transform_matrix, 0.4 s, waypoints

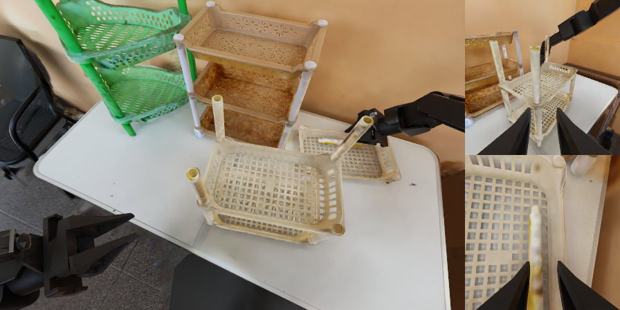R 604 -345 44, 23 57 -79, 97 -9 22, 30. L 279 184 265, 43 -90 -4, -90 -43 0, 29. Base. Camera 219 26 586, 50 0 -87, 0 -100 0
right matrix: -0.048 0.972 0.231 0.604 0.818 -0.095 0.567 -0.345 0.573 0.216 -0.791 0.044; gripper: 0.030
left matrix: 0.017 -0.901 0.432 0.279 -0.039 -0.433 -0.901 0.184 0.999 -0.001 -0.043 0.265; gripper: 0.029
base: 0.000 0.000 0.000

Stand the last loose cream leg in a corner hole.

right matrix: -0.044 0.973 0.229 0.603 0.822 -0.095 0.562 -0.346 0.568 0.212 -0.795 0.019; gripper: 0.031
left matrix: 0.017 -0.902 0.431 0.279 -0.040 -0.431 -0.901 0.184 0.999 -0.002 -0.044 0.265
